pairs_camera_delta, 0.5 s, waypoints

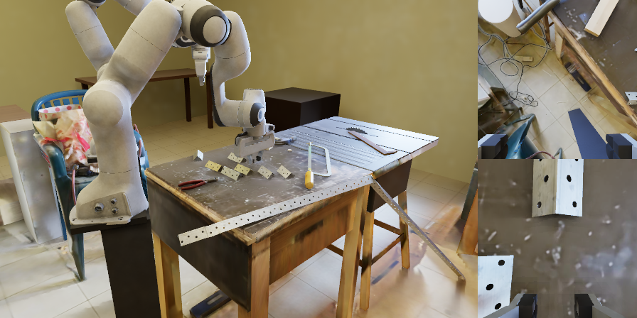R 67 2 1358, 4 93 35, 74 -26 62, 28. L -179 -376 1623, 0 93 36, 5 36 -93, 77. Camera 521, 0 -93 -36

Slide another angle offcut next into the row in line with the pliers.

R: position x=+44 y=-9 z=-86 rotation rx=+0.4 ry=+14.0 rz=+7.6 grip=+19 | L: position x=+0 y=+0 z=+0 grip=+1
